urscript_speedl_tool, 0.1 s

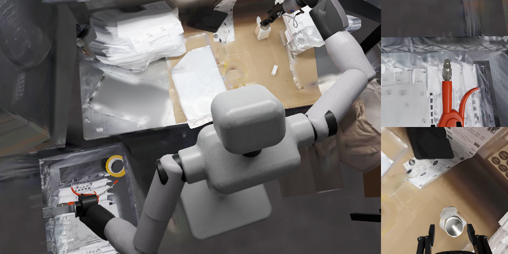R 319 1202 773, -35 91 23, 55 0 83, 53. L -483 1475 12, -36 93 3, -17 -10 98, 34. Camera 1357, 0 97 24, 100 0 0

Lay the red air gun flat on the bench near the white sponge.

speedl(in_tool([0.000, 0.000, 0.000, 0.00, 0.00, 0.00]), a=5) # right
rq_move(58) # right
speedl(in_tool([0.004, 0.002, 0.090, 0.36, 0.08, 0.30]), a=5) # left
rq_move(119) # left
